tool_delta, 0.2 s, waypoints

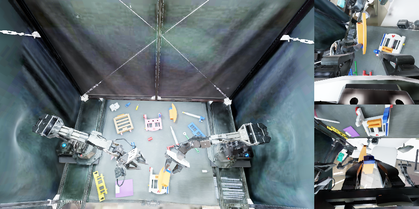R 82 1005 104, -53 63 -57, 84 33 -43, 33. L -51 930 130, 73 58 -35, -68 68 -28, 53. Camera 1215, 2 88 47, 100 -2 0

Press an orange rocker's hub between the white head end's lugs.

R485447491524497528467 L504492497502501500498
